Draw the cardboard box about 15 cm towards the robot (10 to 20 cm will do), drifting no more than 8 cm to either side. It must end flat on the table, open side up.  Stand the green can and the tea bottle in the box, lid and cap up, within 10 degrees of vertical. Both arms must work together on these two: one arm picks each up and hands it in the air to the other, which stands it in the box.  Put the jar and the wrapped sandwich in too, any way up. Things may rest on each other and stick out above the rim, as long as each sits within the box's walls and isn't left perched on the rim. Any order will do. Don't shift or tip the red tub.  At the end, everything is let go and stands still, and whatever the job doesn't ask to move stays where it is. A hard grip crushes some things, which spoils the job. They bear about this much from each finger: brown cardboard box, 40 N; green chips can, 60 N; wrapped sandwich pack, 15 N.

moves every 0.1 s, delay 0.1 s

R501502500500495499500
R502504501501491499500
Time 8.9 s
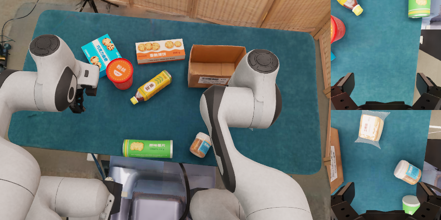C572 R556721322501600501496501400085e548637202 L432724331501600498493498400085e424636214

R506510502501478497500
R509516503502466495500
R512524503502453493500
R513530503503444491500
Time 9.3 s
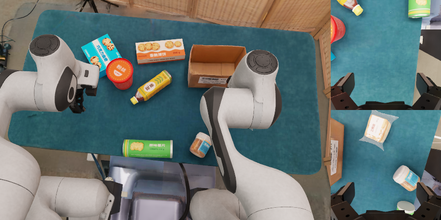C572 R557721323504600504517503401085e550637202 L432724331501600498493498400085e424636214

R513534503503439491500
R513535503503437491500
R513534502503436491500
R512533502503435491500
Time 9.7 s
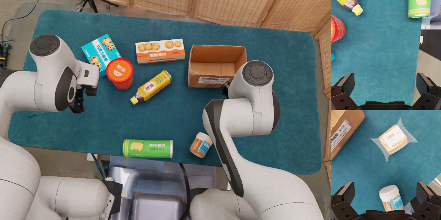C572 R563730325510599511574500433085e556637202 L432724331501600498493498400085e424636214

R511532501503435490500
R510532501503435490500
R509535501503436488500
R509539501503436486500
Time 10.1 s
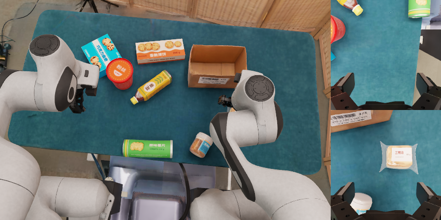C572 R568739327511597521599491490085e562638203 L432724331501600498493498400085e424636214

R508544501503437482500
R508550502503438479500
R508554502503439477500
R511557502502440476500e484472579
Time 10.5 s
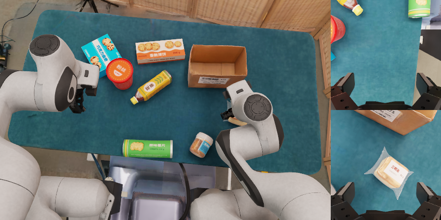C572 R571749329514593534582470548085e564636209 L432724331501600498493498400085e424636214

R512555501501445477500e479472600
R512554501500449479500e493479614
R510545501498459484500e502487602
R509539503498466487500e510493590
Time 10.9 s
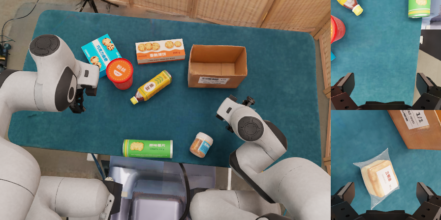C572 R573759329516589543550455574085e561631222 L432724331501600498493498400085e424636214

R508532503497475491500e510497573
R507526503497482494500e507499558
R506520503497489496500e503500544
R503513504497494499500
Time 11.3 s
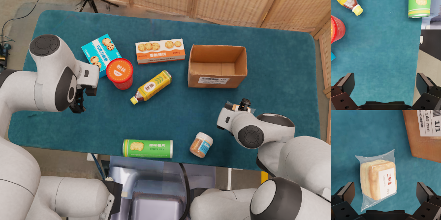C572 R575766329515587547527451583085e564630237 L432724331501600498493498400085e424636214

R500508504497497500500
R499505502
R499504501
R498504500
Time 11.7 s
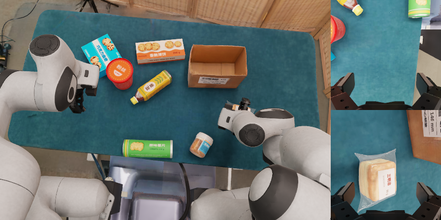C572 R575767330514588546525452584085e564629241 L432724331501600498493498400085e424636214

R499503500
R499503500
hold
hold
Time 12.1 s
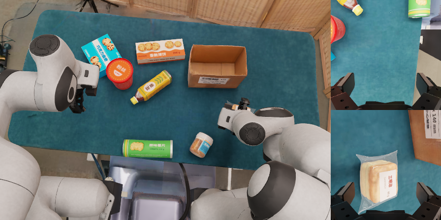C572 R575767330514588545525453585085e564629243 L432724331501600498493498400085e424636214

hold
hold
hold
hold
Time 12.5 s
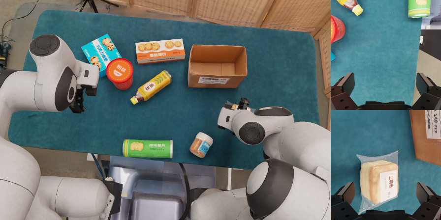C572 R575768330514589544525453585085e564630244 L432724331501600498493498400085e424636214

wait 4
R500502500
R500505501
R501515504
R501524507
R502536511
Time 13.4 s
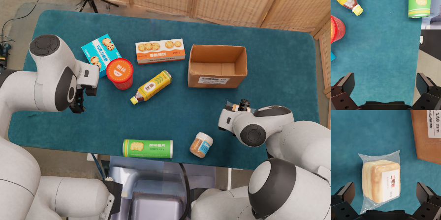C572 R575769329512588545525453585085e565630245 L432724331501600498493498400085e424636214

R503546515e539517545
R506546518501501497500e549520539
R507547518501501497500e559524533
R506546514e561525528
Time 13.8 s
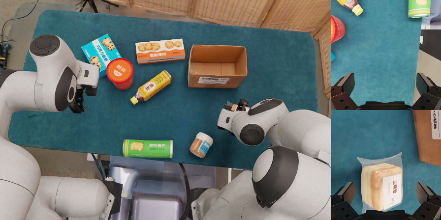C572 R576774332512588546526453584085e569631252 L432724331501600498493498400085e424636214

R502545511499501499500e561526525
R499543508e558526523
R496538506497501502500e552525520
R494530505496501503500
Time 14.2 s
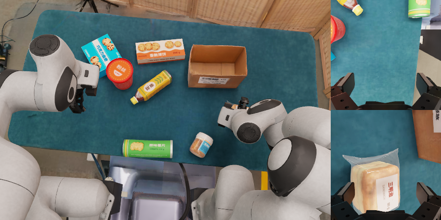C572 R579782336516587547526450583085e578635257 L432724331501600498493498400085e424636214

R495523506496501502500
R496520506496501501500
R497519506496501501500
R497519505496500501500
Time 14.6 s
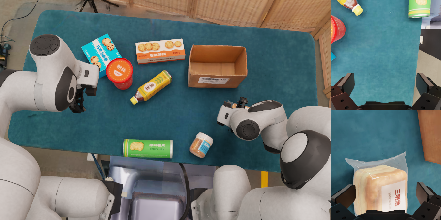C572 R578785338514588545529453583085e584638260 L432724331501600498493498400085e424636214

R498519504495500501500
R498520503495500500500
R498519503495501500500
R497518502496500500500
